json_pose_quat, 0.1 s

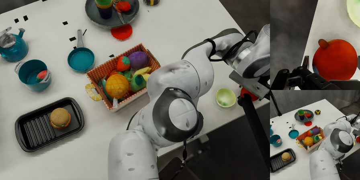R 219 -687 31, -19 -2 -98, 97 13 -20, 87. Camera 115 -58 1040, 34 -23 -91, -57 -82 0
{"arm": {"position": [0.219, -0.687, 0.031], "rotation": [0.066, -0.654, -0.750, 0.073], "gripper": 0.087}}

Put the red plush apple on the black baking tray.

{"arm": {"position": [0.218, -0.688, 0.031], "gripper": 0.045}}
